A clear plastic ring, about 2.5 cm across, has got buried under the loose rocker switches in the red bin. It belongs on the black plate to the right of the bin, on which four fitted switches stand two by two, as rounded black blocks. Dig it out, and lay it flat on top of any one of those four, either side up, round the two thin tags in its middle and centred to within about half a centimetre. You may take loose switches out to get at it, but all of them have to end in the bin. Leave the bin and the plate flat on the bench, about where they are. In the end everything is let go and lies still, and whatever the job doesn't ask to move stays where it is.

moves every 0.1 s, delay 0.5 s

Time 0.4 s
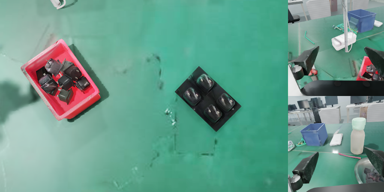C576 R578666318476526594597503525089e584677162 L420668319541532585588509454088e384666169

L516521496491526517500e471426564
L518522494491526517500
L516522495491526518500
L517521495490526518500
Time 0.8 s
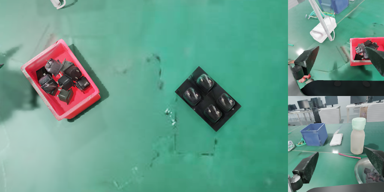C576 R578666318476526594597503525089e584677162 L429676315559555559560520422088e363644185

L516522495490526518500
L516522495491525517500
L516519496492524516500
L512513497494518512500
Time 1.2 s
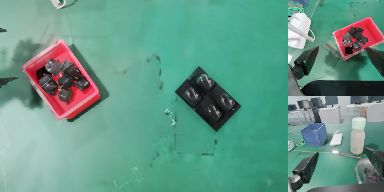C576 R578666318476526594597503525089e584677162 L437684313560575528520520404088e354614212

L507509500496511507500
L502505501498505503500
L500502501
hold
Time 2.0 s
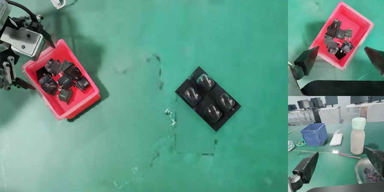C576 R578666318476526594597503525089e584677162 L446695309534593487464500407088e373582257

L499502507504509507473
L497503510505512509478
L498502510505513510466
L498502510505513510476
L499502507504511507476
L499501505503508505486
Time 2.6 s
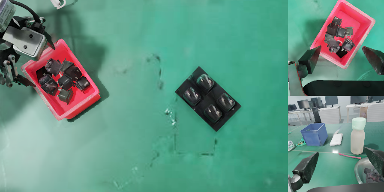C576 R578666318476526594597503525089e584677162 L446696310529595488459501409078e375580259

L500501502501504503492
hold
hold
hold
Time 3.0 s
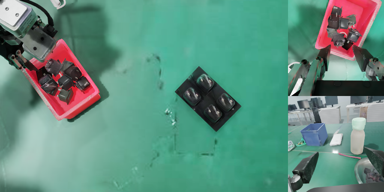C576 R578666318476526594597503525089e584677162 L444697314514599491443500418042e382576265

hold
L502505499499501498500
L504511498498502497500
L503516499
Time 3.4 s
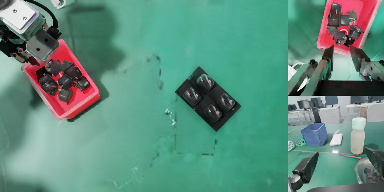C576 R578666318476526594597503525089e584677162 L444698315510599492439500421031e384575267

L502519500
L501515499
L499511499
L499505500
L499502500
L499501501500499500469
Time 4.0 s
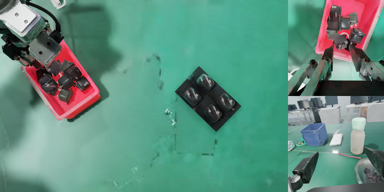C576 R578666318476526594597503525089e584677162 L445702314512599490437500422031e384577268

L499501501500499500469
L499501501500500500479
hold
hold
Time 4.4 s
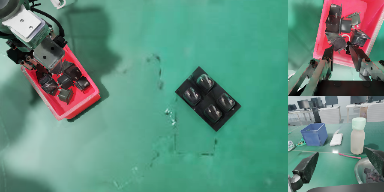C576 R578666318476526594597503525089e584677162 L446706314512599490437500422031e385579270

hold
hold
L499496500
L499492500
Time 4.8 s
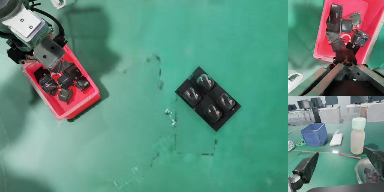C576 R578666318476526594597503525089e584677162 L446706314513599490437500422000e385579270

L499485502
L500481502
L501474503
L500469502
L501479503
L502492502
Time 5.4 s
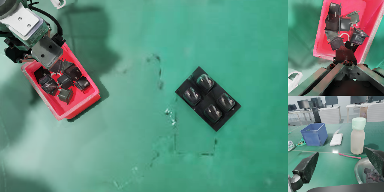C576 R578666318476526594597503525089e584677162 L445704314512599489437499422000e385578269

L501499499
hold
hold
hold
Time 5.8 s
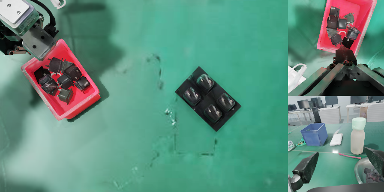C576 R578666318476526594597503525089e584677162 L444695315512599489437499422000e384575266

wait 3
L502501501501495502514
L503504501502490504509
L505507501503485506523
L505509501504480508518
L505508500504484507521
L504507498502489505513
L502504499501495502507
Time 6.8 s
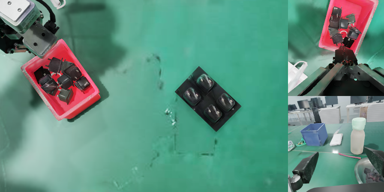C576 R578666318476526594597503525089e584677162 L445694315511599491442500419005e384574265

L501502500
hold
hold
hold
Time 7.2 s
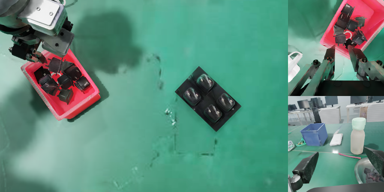C576 R578666318476526594597503525089e584677162 L447697316503600499464500407029e388573268

L500503498505500504500
L501505496511501507500
L502511493506502505500
L501517495e513495508
L498519501e515496509
L495518503
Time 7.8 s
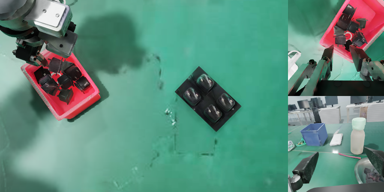C576 R578666318476526594597503525089e584677162 L447698316501600501467502406033e389573269

L496518503
L497519502
L497514502e512497507
L497509500e515492505
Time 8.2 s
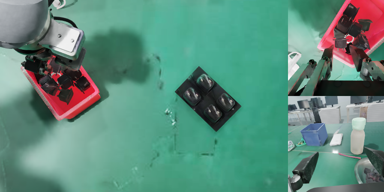C576 R578666318476526594597503525089e584677162 L448703315497600509465507407033e392572271

L497507499
L497506499
L497506499500500500465
L497506499500500500465
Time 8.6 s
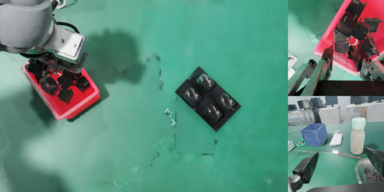C576 R578666318476526594597503525089e584677162 L447709316496600509465507407033e394573274

L497506499500500500466
L497506499500500500466
L497506499500500500466
L497501499
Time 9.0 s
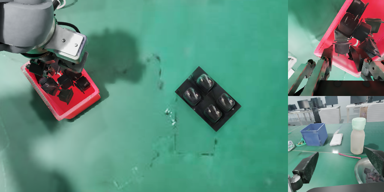C576 R578666318476526594597503525089e584677162 L447710316496600509465507407035e397571275

L497496499
L498486498e507484493
L498478497499500501470e509478488
L499468498500500501484
L500462499
L501475500
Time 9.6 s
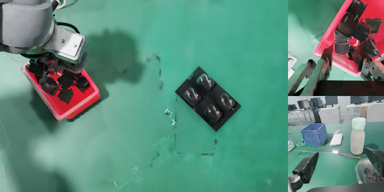C576 R578666318476526594597503525089e584677162 L447709316497600509465508407032e397570274

L501491501e504492495
L499500498e504496500
L498500500
hold
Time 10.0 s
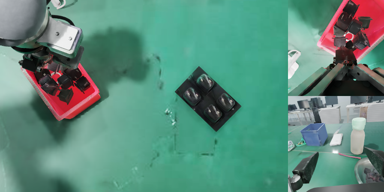C576 R578666318476526594597503525089e584677162 L447699315496600508465506406000e399564269

hold
hold
L500503500500500502514
L500507500500500504513
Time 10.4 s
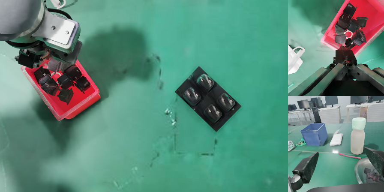C576 R578666318476526594597503525089e584677162 L447695315497600509465507406000e399560266

L501510500500500505531
L503511501501499505524e528495513
L502515502501499503516e525497512
L496518504500500502505
L496513502
L497511502
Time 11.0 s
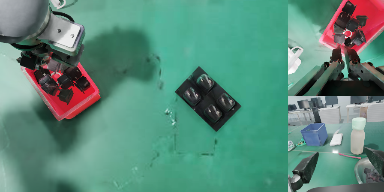C576 R578666318476526594597503525089e584677162 L447697315492599509465506406013e402560268

L498512503e508502506
L498513502e510502507
L498507502
L498506501
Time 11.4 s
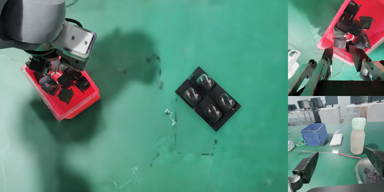C576 R578666318476526594597503525089e584677162 L447703315489599509465505406032e410560273

L499507502
L499508501
L499508502
L498506500
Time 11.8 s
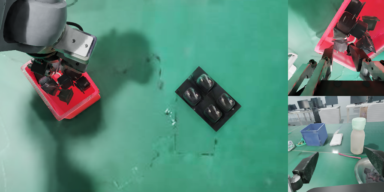C576 R578666318476526594597503525089e584677162 L447707316489599509465505406032e412561275

L498507499e505501503
L498508499e506501504
L498508500
L499507499
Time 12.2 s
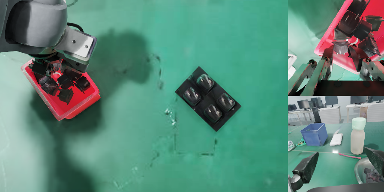C576 R578666318476526594597503525089e584677162 L446709316489599510465505406033e412563276

L499507499
L499506499
L499506499
L500506499
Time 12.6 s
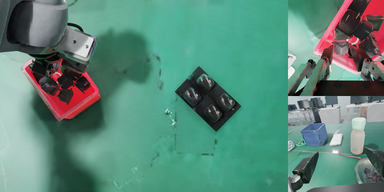C576 R578666318476526594597503525089e584677162 L446710317489599510466505406035e413562277

L500506499
L499506499
L499506499
L500506499
L500506499
L500506499
L500506499
L500503499501500501504
L500499499501500503500
L500501499
L501502499
L500504499
L500505500
L500504500
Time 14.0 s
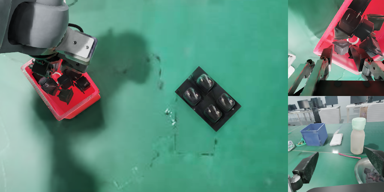C576 R578666318476526594597503525089e584677162 L446710317487599510466505406037e414562277

hold
hold
hold
L500501500500500500495
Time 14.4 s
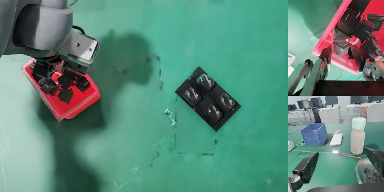C576 R578666318476526594597503525089e584677162 L446711316486598511465505406038e416562277

L500500500500500500495
L500500500500500500490
L500500500500500500495
L500500500500500500490
L500500500500500500495
L500500500500500500495
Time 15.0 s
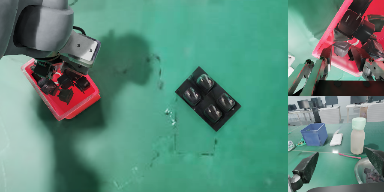C576 R578666318476526594597503525089e584677162 L446711317486598511465505406038e416563278

L500500500500500500495
L500500500500500500505
hold
hold
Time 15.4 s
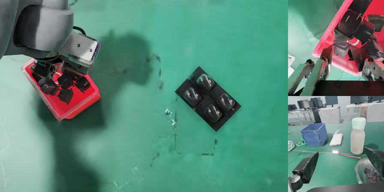C576 R578666318476526594597503525089e584677162 L446711317486598511465505406037e416563278

L500500500500500500514
hold
L500500500500500500496
L499500499500500500494
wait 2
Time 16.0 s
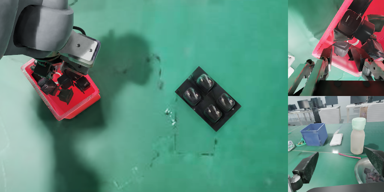C576 R578666318476526594597503525089e584677162 L446711317486598511465505406038e416563278

hold
hold
L499500500501501501500
L498501501503502502500
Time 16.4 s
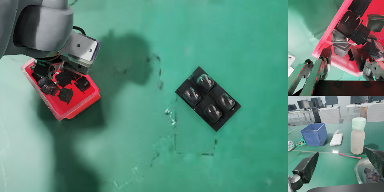C576 R578666318476526594597503525089e584677162 L446711317486598511465505406038e416563278

L498501500
hold
L499500499499500500494
L499500500499500500494
L499500500500500500488
L500500501500500500488
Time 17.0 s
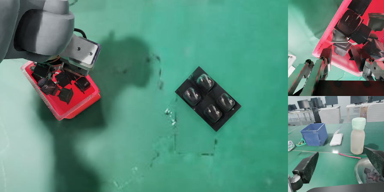C576 R578666318476526594597503525089e584677162 L445711317485598513464507407038e416563278

L500500501500500500488
L500500501500500500494
L500500501500500500494
L500500500500500500494
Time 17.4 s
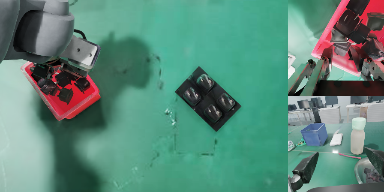C576 R578666318476526594597503525089e584677162 L445711317485598513464507407034e416563278

L500500500500500500504
hold
hold
L501498500
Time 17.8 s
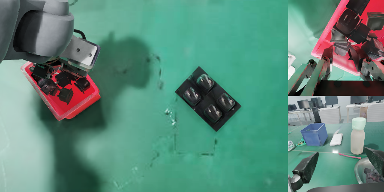C576 R578666318476526594597503525089e584677162 L445711317485598513464507407033e416563278

L501496500
L501492500
L502490499
L503487499
L503486498500501500504
L504481499
L504476498
L505473499
